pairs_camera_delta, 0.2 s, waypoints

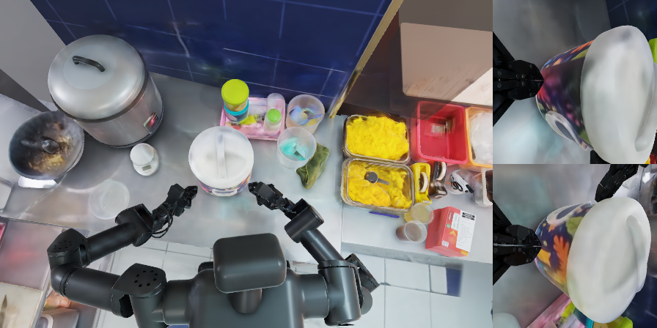R 24 96 1370, -53 -27 80, 57 -81 10, 0. L -224 110 1383, 41 -37 83, 81 57 -14, 0. Camera 1452, 1 -31 -95

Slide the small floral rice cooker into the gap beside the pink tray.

R: position x=+5 y=-5 z=+7 rotation rx=+0.9 ry=+0.7 rz=-2.8 | L: position x=+14 y=+14 z=+1 rotation rx=-1.5 ry=+0.4 rz=-4.8
